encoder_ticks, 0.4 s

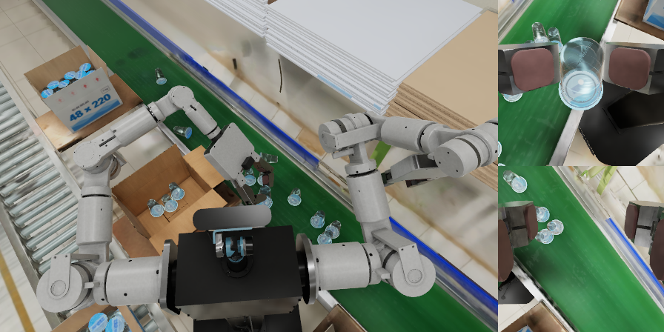R joints -145 -102 99 104 10 147 -158, 260 -511 439, 30 -1 -95, -3 -100 0, 101. L joints -15 88 1 -59 35 -81 -118, 298 -113 344, -41 -57 -71, -85 52 8, 10. Camera -196 -26 1313, 54 -2 -84, -7 -100 -2
403,889,3174,3237,2163,3725,252,101,1876,3049,2062,1382,2445,1125,701,10

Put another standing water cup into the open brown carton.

403,889,3174,3237,2163,3725,252,101,1904,2807,1950,1259,2585,911,868,0
